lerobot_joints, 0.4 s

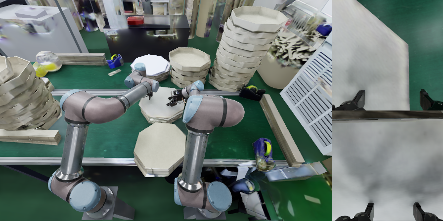R joints 82 -57 96 -133 -46 -83, 693 -84 98, 16 69 -71, -97 22 0, 66. L joints 65 -48 67 -108 -90 -11, 740 119 90, 0 0 -100, 22 98 0, 88. Camera -116 -54 970, 63 -1 -77, 0 -100 1
{"right_j1.pos": 81.6, "right_j2.pos": -56.7, "right_j3.pos": 95.6, "right_j4.pos": -133.4, "right_j5.pos": -45.8, "right_j6.pos": -83.2, "right_grip.pos": 75, "left_j1.pos": 65.4, "left_j2.pos": -48.4, "left_j3.pos": 67.4, "left_j4.pos": -108.4, "left_j5.pos": -89.5, "left_j6.pos": -11.2, "left_grip.pos": 100}

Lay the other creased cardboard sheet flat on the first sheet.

{"right_j1.pos": 81.6, "right_j2.pos": -56.6, "right_j3.pos": 95.6, "right_j4.pos": -133.2, "right_j5.pos": -46.0, "right_j6.pos": -83.3, "right_grip.pos": 76, "left_j1.pos": 65.4, "left_j2.pos": -47.8, "left_j3.pos": 67.8, "left_j4.pos": -108.9, "left_j5.pos": -89.6, "left_j6.pos": -11.2, "left_grip.pos": 100}
